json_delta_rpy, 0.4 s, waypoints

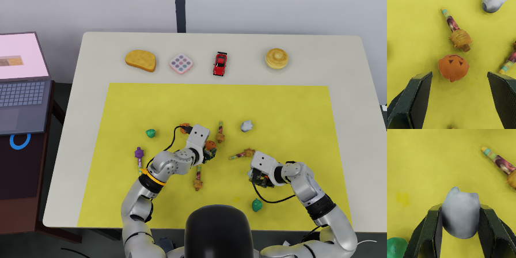R 267 -148 48, 23 55 -80, 91 -42 -3, 29. L 360 -9 62, 55 -47 -69, -52 -84 16, 51. Camera -10 42 972, 43 -1 -90, -2 -100 0

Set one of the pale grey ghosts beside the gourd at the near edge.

{"right": {"position": {"x": -54.3, "y": 36.2, "z": 1.0}, "rotation": {"roll": 0.6, "pitch": -0.7, "yaw": 9.3}, "grip": 0.00}, "left": {"position": {"x": -0.1, "y": 0.2, "z": -0.2}, "grip": 0.65}}
